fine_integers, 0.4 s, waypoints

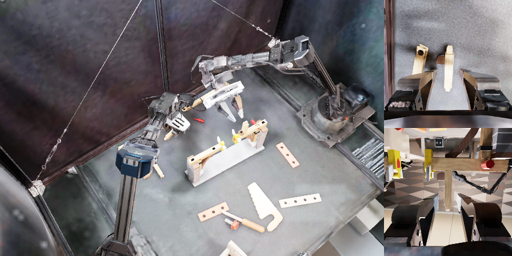R 150 -100 200, -98 11 -16, -11 -99 -1, 24. L 329 64 14, 0 0 -100, -97 -25 0, 36. Camera -285 417 1215, 41 -31 -86, -59 -80 0
14989,-10024,20044,-23297,1169,19823,2368,32914,6375,1359,-24774,19254,41,3632

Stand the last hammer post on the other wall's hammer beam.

14924,-10000,20033,-23299,1143,19828,2498,32914,6431,1298,-24832,19146,90,0
